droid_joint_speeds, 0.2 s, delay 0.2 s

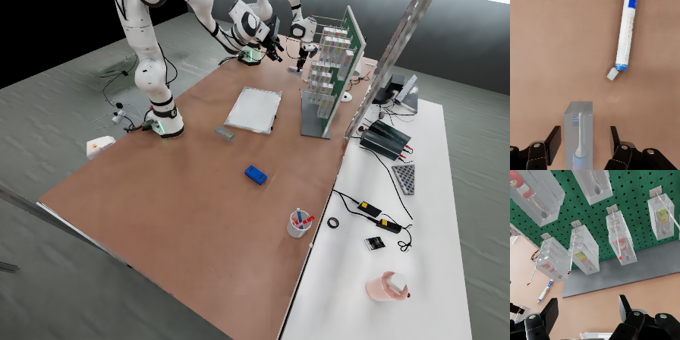R joints 33 2 13 -126 -65 175 98, 443 -4 360, 60 48 -64, 30 -88 -38, 72. L joints -34 11 31 -150 -18 159 17, 428 529 55, -1 -4 -100, -6 -100 4, 58. Camera 851 -1152 876, -24 55 -80, 88 47 6

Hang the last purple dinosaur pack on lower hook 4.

[0.01, 0.00, 0.00, 0.00, 0.00, 0.00, 0.00, 0.20, 0.03, -0.01, -0.02, -0.01, -0.02, 0.02, 0.05, 0.35]
